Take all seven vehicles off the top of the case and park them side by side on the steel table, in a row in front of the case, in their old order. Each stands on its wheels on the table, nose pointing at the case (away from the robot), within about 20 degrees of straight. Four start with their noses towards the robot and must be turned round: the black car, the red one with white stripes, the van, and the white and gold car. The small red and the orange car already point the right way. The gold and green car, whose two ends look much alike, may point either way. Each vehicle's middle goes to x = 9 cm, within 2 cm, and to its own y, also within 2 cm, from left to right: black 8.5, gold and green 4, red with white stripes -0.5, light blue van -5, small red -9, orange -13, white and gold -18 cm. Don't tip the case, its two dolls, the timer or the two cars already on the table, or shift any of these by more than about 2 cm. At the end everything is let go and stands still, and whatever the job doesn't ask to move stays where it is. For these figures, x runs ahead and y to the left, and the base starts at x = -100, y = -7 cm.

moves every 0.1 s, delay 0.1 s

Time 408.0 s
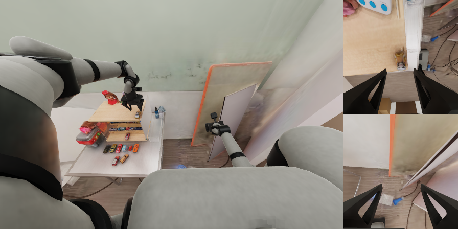C543 R588661385514568572598478502090e578605269 L447603365499600501599501489062e444520296

L501519500e514500506
L503512502
L506503506
L503503502
L501502501
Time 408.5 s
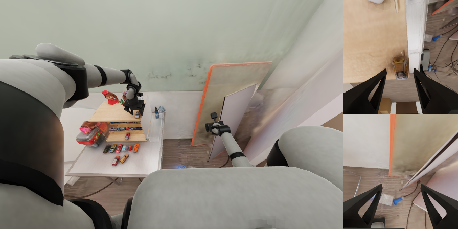C543 R588661385514568572598478502090e578605269 L447610365498600501599502489062e447522298

hold
L502501500499500499495
L502500500500500499495
L502500500500500499490
L501500499499500499490e504497501
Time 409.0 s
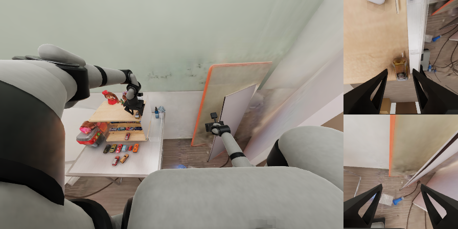C543 R588661385514568572598478502090e578605269 L447611365498600501599502489056e447522298

L500500500500500500490
L500499500500500500490
L501496502501500500490
L500497501500500500490
L499498500500500500490
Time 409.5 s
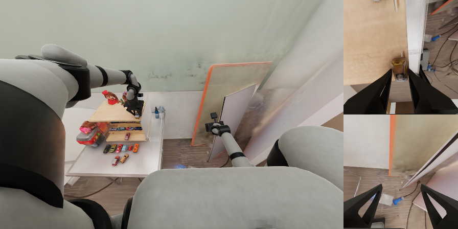C543 R588661385514568572598478502090e578605269 L447611365499600500599501489035e448522298

L500499499500500500490
L500499500500500500490
L499500500500500500495
L499500500500500500495
L500493500500500500495
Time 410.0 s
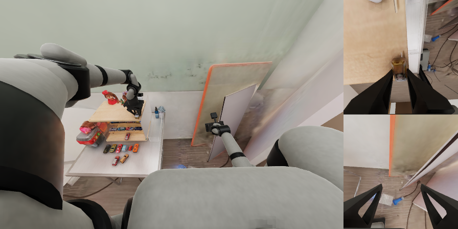C543 R588661385514568572598478502090e578605269 L447611365499600501599501489031e448521298

L500486500500500500505
L500473500
L501465499
L499475500e505484496
L497489500e505492499
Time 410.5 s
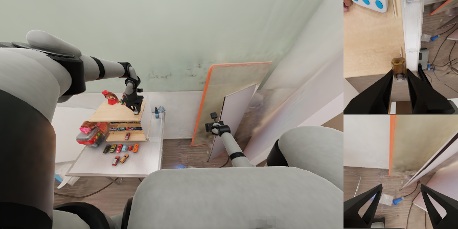C543 R588661385514568572598478502090e578605269 L448602365499600501599501489031e449517297

L499498500
L503500501
L502500500
hold
hold
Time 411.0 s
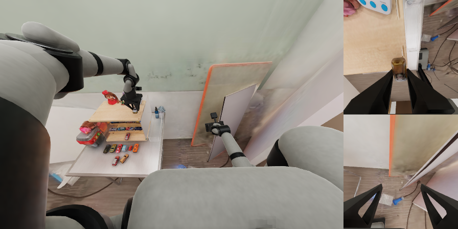C543 R588661385514568572598478502090e578605269 L447600365499600501599501489031e449515296

hold
L500500494500506500500
L500500487500512500500
L497500475499521501500
L494496470501527501500
L494498461501536500500
L493500457501541500500
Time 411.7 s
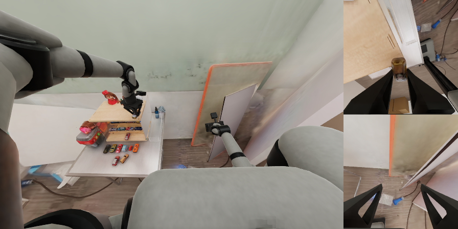C543 R588661385514568572598478502090e578605269 L449603354500600500589500455031e443509288

L493503459500543500500
L495505464501543500500
L497511471502543500500
L497517474501543500500
L497524482501543500500
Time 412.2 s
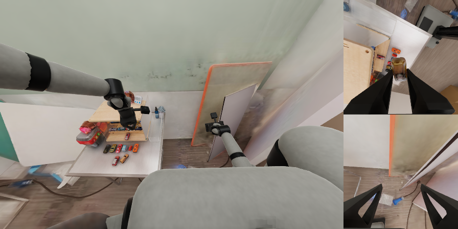C543 R588661385514568572598478502090e578605269 L448609335500600500531500405031e435502271

L498528486500543500500
L499533493500544500500e491518509
L496539497500544501500e492525517
L499544499500543499500
L497546501500543500500
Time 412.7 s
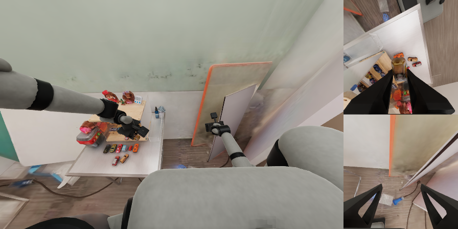C543 R588661385514568572598478502090e578605269 L447625331500600501454500411031e433508274

L503547504500544500500
L506547506499545499500e510539533
L506548510499545499500e514544532
L507550514499544499500
L509552513499538499500
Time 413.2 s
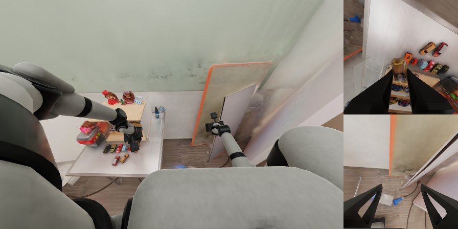C543 R588661385514568572598478502090e578605269 L445648335498600501405498470031e437526289

L513552512499532498500
L511541506499518497500
L508530499499505498500
L505519498
L500514502
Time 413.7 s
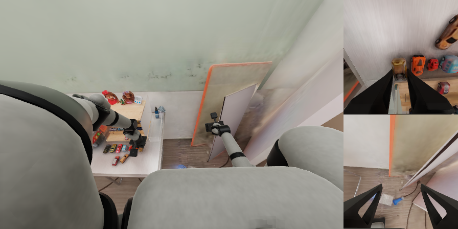C543 R588661385514568572598478502090e578605269 L446668337499600499400499505031e447545299

L502512504
L504512503
L504508501
L504502502
L504498504
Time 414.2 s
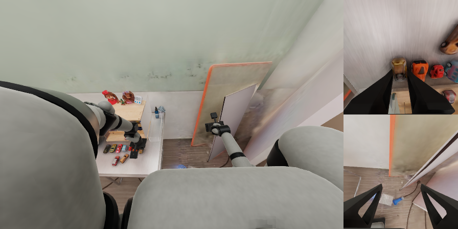C543 R588661385514568572598478502090e578605269 L445674337498600498400498505031e449550299

L503498505
L503498504
L504498504
L503498503
L502499502
hold
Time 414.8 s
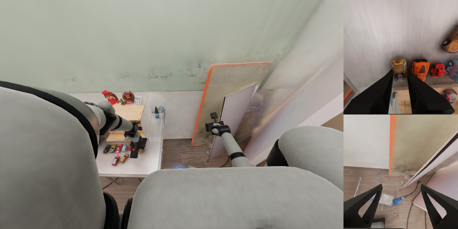C543 R588661385514568572598478502090e578605269 L446673338499600499400499505031e449551299

hold
hold
hold
L499499500500500500514
L500499500500500500511
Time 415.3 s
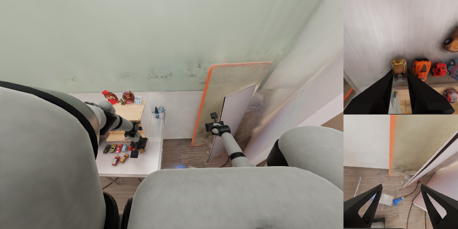C543 R588661385514568572598478502090e578605269 L446673338499600500400499505032e449551299

L500499500500500500507
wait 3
L497498500
L495497500
L493491499
L493486499
